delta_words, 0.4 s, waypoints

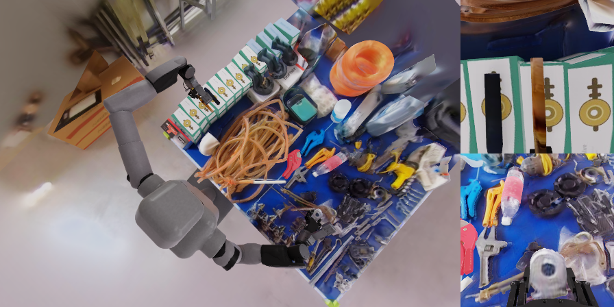R 455 1012 -205, 61 65 46, 59 1 -81, 49. L -194 1040 484, 6 100 -4, -75 2 -66, 15. Camera 1217, 0 99 13, 100 0 0

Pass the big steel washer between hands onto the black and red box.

R left 56 up 15 away 111 ccw 21 tipright 1 close 42 L left 6 down 22 away 2 ccw 1 open 13
